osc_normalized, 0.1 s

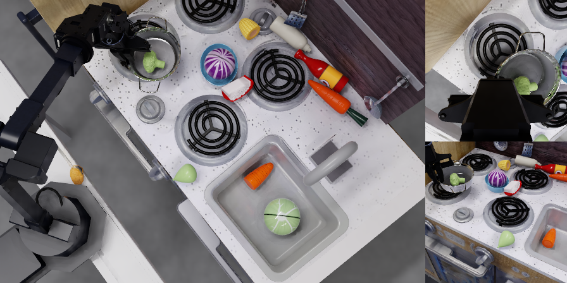R 280 169 74, 10 -8 -99, 71 -70 12, 8. Camera 191 -192 1027, 11 14 -98, 79 -61 0

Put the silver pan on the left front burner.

[-0.005, 0.038, -0.023, 0.005, 0.002, 0.028, 1.00]
